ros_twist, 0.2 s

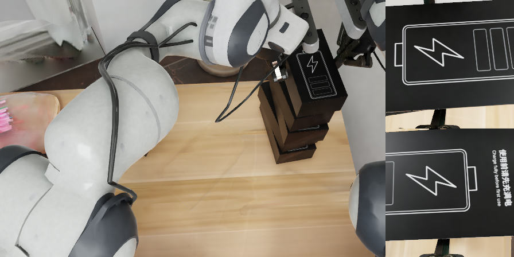R 616 -308 309, -4 33 -94, 99 12 0, 0. L 592 -186 309, 2 -37 -93, -100 -9 1, 0. Camera 6 18 1166, 47 -1 -88, -2 -100 0

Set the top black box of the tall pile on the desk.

right_twist: {linear: {x: -0.070, y: 0.101, z: 0.046}, angular: {x: -0.12, y: -0.03, z: -0.44}}
right_gripper: {position: 0.000}
left_twist: {linear: {x: -0.031, y: 0.108, z: 0.041}, angular: {x: -0.13, y: 0.02, z: -0.42}}
left_gripper: {position: 0.000}
